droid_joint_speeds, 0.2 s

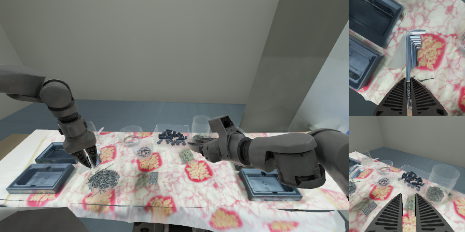R joints -94 -38 1 -158 88 -72 -48, 178 -59 160, 71 41 -57, 51 -86 0, 32. L joints -48 68 159 -102 -171 29 54, 170 380 48, 0 0 -100, 54 -84 0, 9. Base. Camera -233 26 557, 84 -1 -54, -1 -100 0

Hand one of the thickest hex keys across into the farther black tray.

[0.00, -0.24, -0.04, 0.03, -0.01, 0.27, 0.02, 0.74, -0.13, -0.07, -0.02, -0.02, 0.18, 0.36, 0.01, 1.00, 0.000, 0.000, 0.00]
